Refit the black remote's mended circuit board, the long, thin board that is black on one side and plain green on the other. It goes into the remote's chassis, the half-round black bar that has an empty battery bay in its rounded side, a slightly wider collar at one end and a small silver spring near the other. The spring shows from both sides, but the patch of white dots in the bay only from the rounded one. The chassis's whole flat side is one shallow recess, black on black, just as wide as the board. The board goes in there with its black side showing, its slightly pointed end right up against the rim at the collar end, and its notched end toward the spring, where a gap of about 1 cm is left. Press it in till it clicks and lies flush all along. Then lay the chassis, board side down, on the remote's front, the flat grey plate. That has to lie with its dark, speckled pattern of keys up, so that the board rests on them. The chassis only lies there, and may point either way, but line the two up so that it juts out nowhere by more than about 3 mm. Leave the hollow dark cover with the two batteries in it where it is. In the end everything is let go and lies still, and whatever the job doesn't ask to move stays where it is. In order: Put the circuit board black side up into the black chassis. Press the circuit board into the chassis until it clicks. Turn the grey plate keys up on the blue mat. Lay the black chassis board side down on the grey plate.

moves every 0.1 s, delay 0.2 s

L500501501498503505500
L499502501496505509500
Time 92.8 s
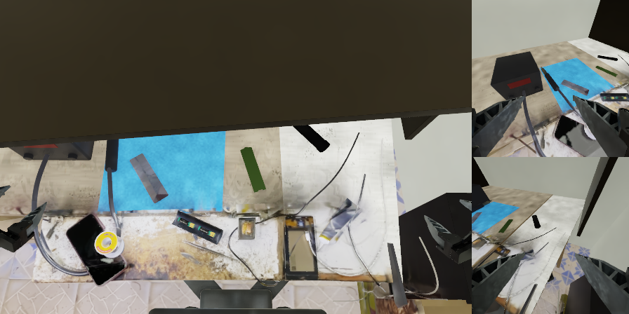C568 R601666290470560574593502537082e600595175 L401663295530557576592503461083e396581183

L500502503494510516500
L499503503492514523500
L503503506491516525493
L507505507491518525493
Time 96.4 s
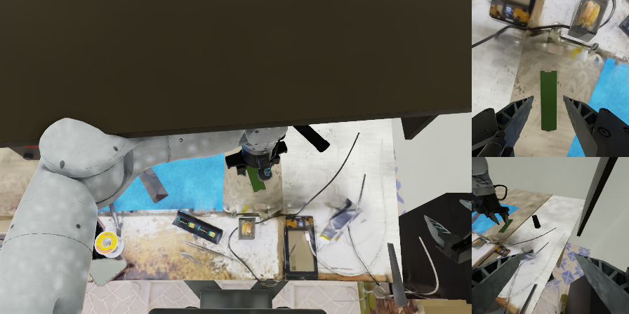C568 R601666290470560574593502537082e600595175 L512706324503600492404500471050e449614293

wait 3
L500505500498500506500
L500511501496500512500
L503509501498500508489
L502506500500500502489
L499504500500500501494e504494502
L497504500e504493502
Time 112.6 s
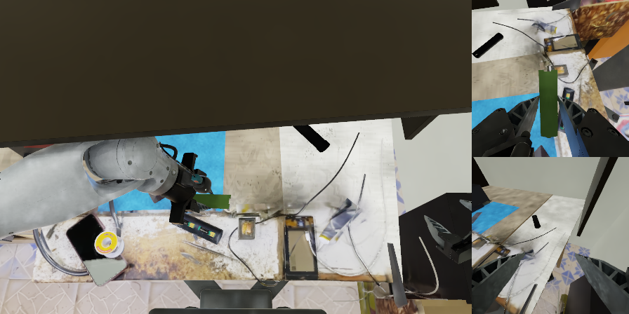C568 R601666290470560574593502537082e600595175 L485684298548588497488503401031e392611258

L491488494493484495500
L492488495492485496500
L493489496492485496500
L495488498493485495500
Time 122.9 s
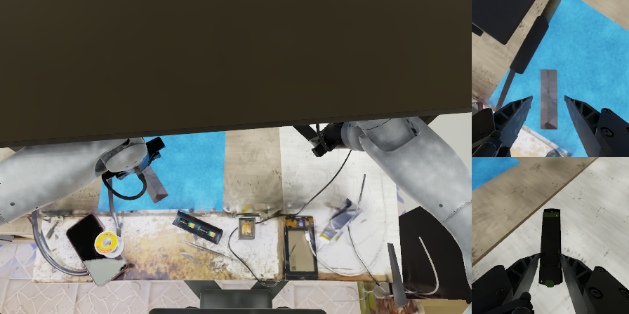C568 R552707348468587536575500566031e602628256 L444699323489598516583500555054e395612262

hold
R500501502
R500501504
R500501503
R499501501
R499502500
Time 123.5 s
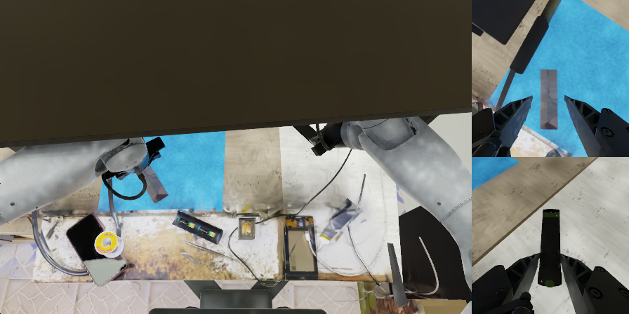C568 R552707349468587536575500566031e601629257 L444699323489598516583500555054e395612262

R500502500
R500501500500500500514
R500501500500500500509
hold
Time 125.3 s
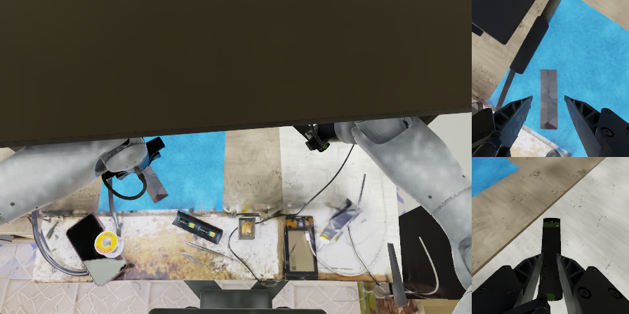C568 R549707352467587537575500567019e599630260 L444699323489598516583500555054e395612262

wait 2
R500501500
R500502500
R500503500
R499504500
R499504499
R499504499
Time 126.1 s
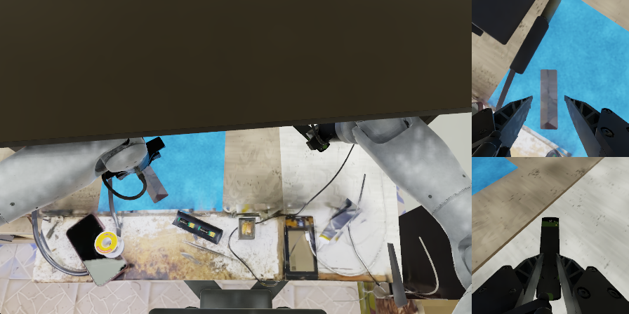C568 R549707353467587537575500567019e599630260 L444699323489598516583500555054e395612262

R499505498
R499505498
R500505497
R500505497
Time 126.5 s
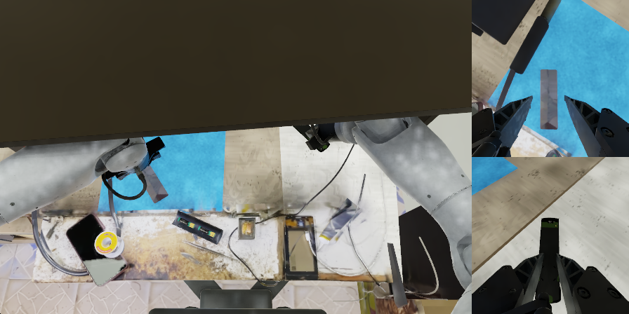C568 R549707353467587537575500567019e598630260 L444699323489598516583500555054e395612262

R500504497
R500504497
R500502497
R500499497
R500494497499500500533
R500489498499500500533e506492501
R500491500500500500520e505492502
R501494503
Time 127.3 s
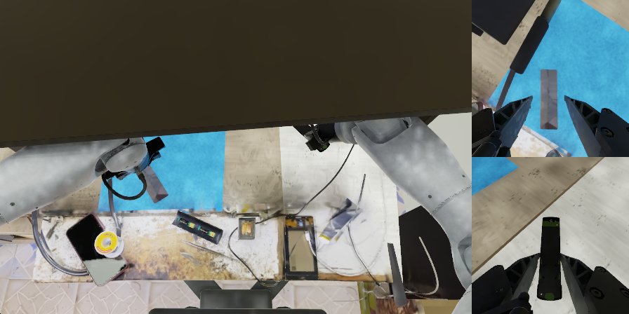C568 R549707352467587536575501567040e599629260 L444699323489598516583500555054e395612262

R500498502
R499498501
R499498501
R499498501
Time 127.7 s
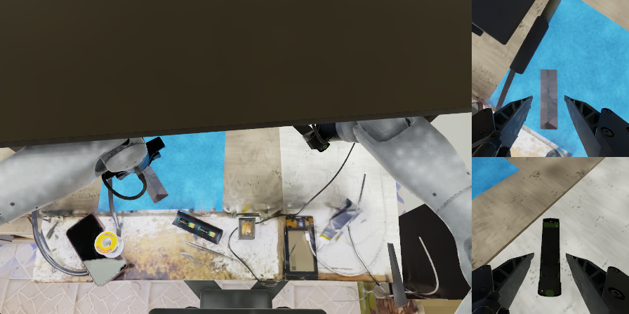C568 R549705352468587536575500567052e600628260 L444699323489598516583500555054e395612262

R499498501
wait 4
R501504500500500500466
R501507500500500500466
R500507499500500500480
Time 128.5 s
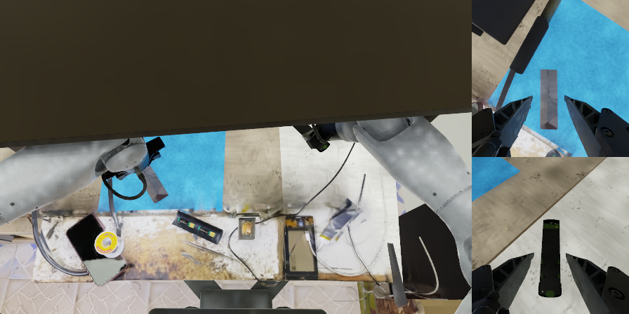C568 R549705353467587537575500567045e600628260 L444699323489598516583500555054e395612262

R499505498
R500505497
R500505498
R500506498
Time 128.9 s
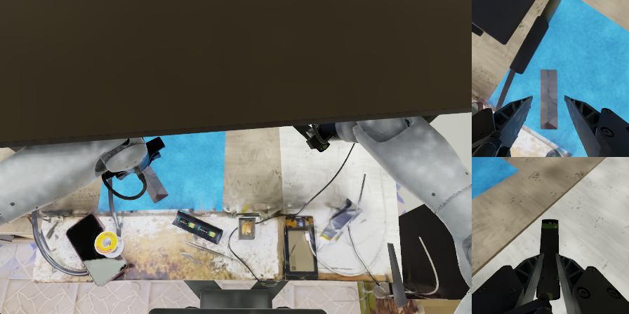C568 R549706353467587537575500567019e599628260 L444699323489598516583500555054e395612262

R500506498
R499506497
R499506497
R499507498
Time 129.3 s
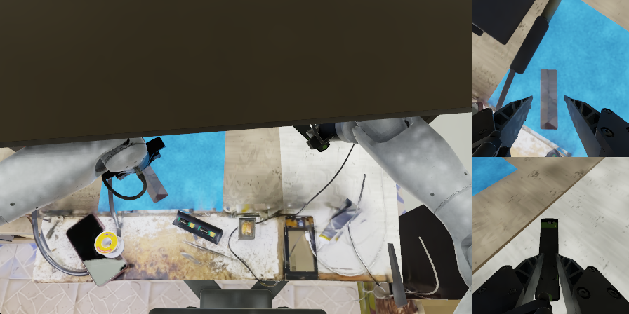C568 R549707353467587537575500566018e599628260 L444699323489598516583500555054e395612262

R500507498
R500506497
R501506496
R501505496
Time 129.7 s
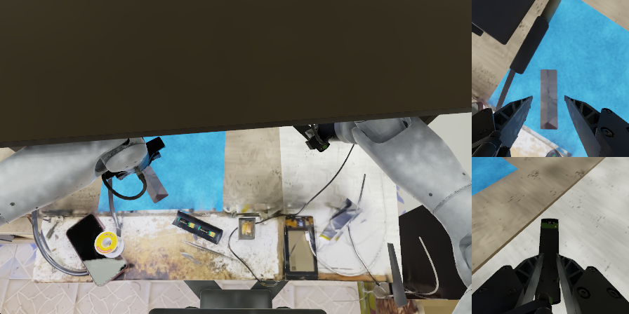C568 R549707354467586538575500566018e599629260 L444699323489598516583500555054e395612262

R501505496
R501502496
R501499496
R501494497499500500533
R500490498499500500533
R499491500500500500520e504493502
R499493503e503494502
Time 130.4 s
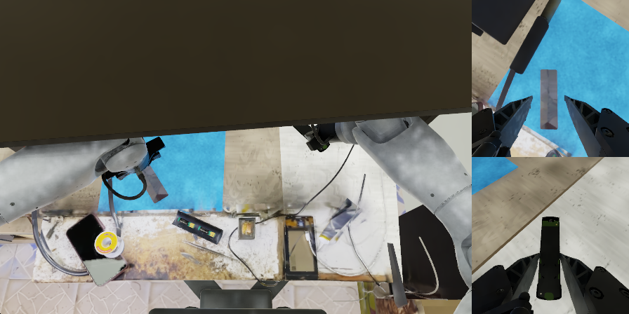C568 R549707352468587536575500566039e599628260 L444699323489598516583500555054e395612262

R501496503
R500496503
R500497502
R499497502
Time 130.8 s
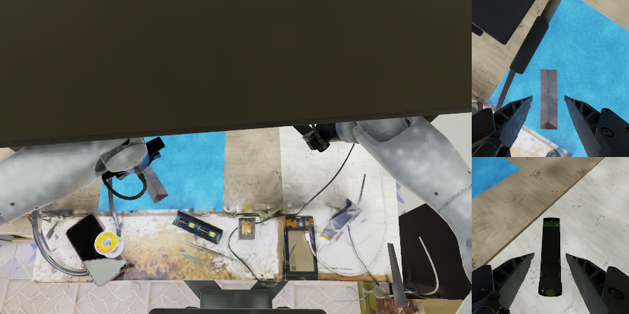C568 R549706352468587536575500566051e600627261 L444699323489598516583500555054e395612262

R499498502
R499498501
hold
hold
hold
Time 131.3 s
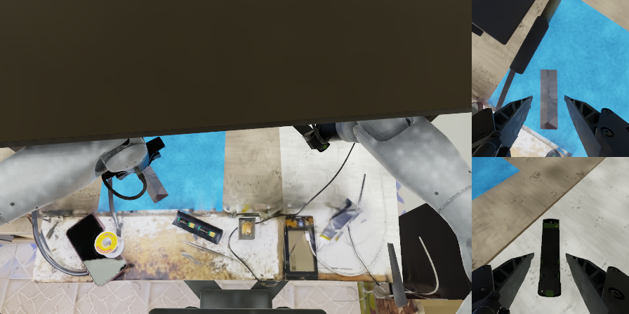C568 R549705352467587536575500567051e600627261 L444699323489598516583500555054e395612262

hold
R500504500500500500467
R500507500500500500467
R500506499500500500480
R499504498
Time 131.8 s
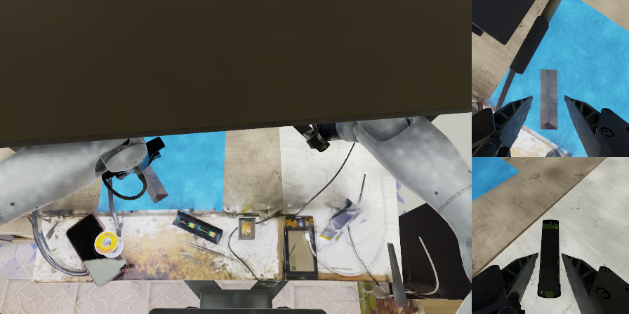C568 R549705353467587537575500566030e600627261 L444699323489598516583500555054e395612262

R499504499
R499504499
R500505499
R500505499
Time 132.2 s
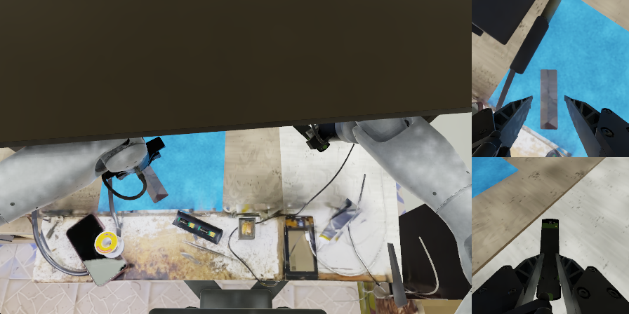C568 R549706353467587537575500566018e600627261 L444699323489598516583500555054e395612262

R499505498
R499505498
R499506498
R500507498
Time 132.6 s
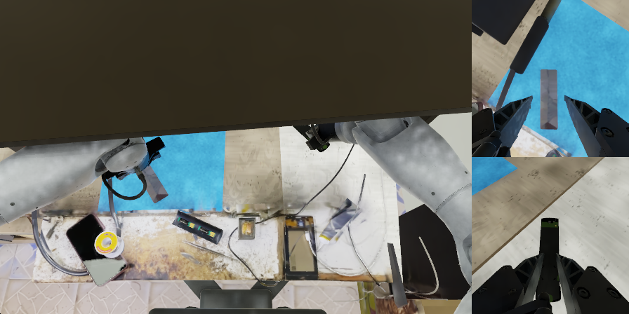C568 R549707353467587537575500566018e600627261 L444699323489598516583500555054e395612262

R500506497
R500506496
R500506496
R500506496
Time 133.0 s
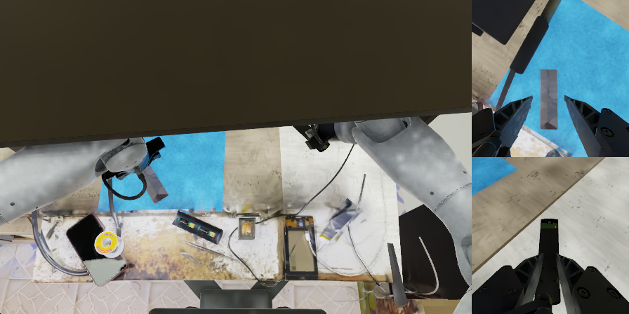C568 R549707354467586538575500566018e599628261 L444699323489598516583500555054e395612262

R500502496
R500498496
R500494496499500500533
R500490499499500500533
R501493500500500500520e504493502
R500496501
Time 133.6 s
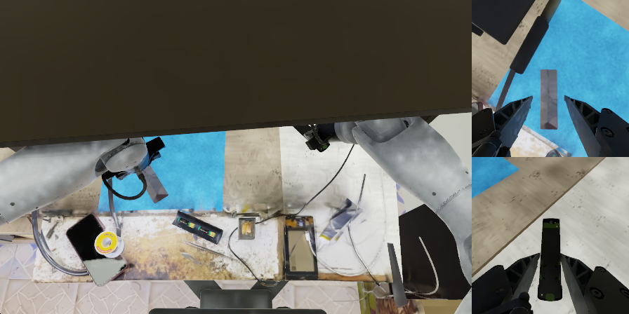C568 R549706353467587537575500566040e600627261 L444699323489598516583500555054e395612262

hold
hold
hold
hold
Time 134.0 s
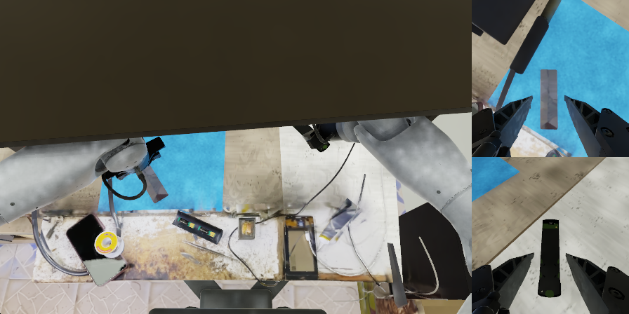C568 R549705353467587537575500566051e601625261 L444699323489598516583500555054e395612262

R499502500500500500466
R499504500500500500466
R500505500500500500480
R501506499
R501506498
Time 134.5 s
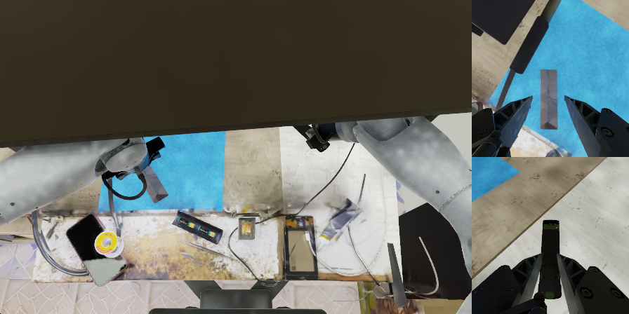C568 R549705353467587537575500566020e601626261 L444699323489598516583500555054e395612262

R500506498
R500506498
R500506498
R500506498
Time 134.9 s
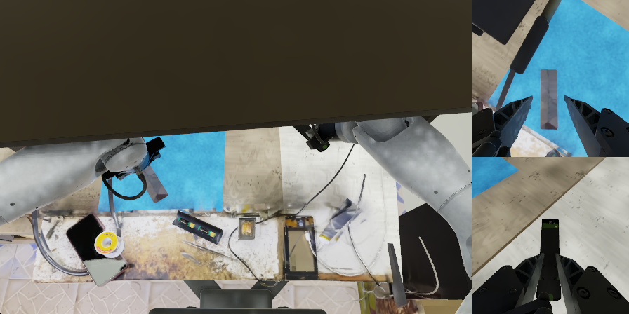C568 R549706353467587537575500566018e600626261 L444699323489598516583500555054e395612262

R500506499
R501505499
R501505498
R501505497
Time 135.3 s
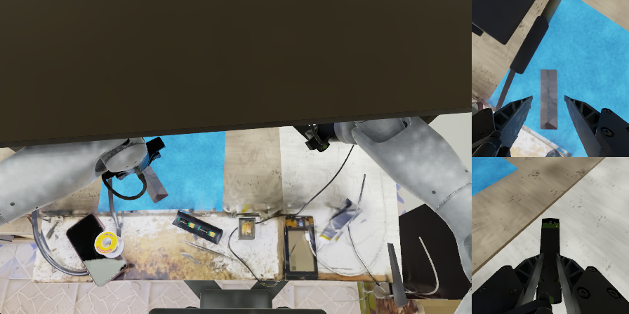C568 R549708353467587537575500566018e600627261 L444699323489598516583500555054e395612262

R501506497
R501506497
R501506497
R501506496
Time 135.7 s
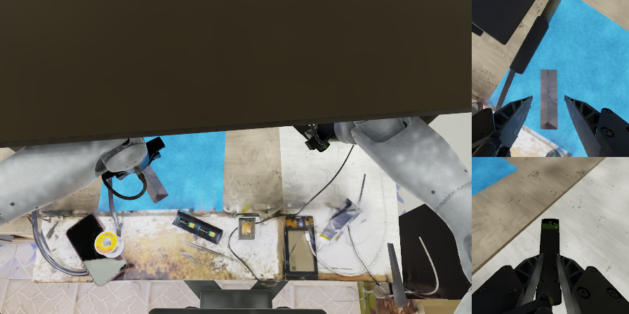C568 R549708354467586538575500566018e600627262 L444699323489598516583500555054e395612262

R502506496
R502506496e501497502
R501505496
R501504497
R501504497
R501504497
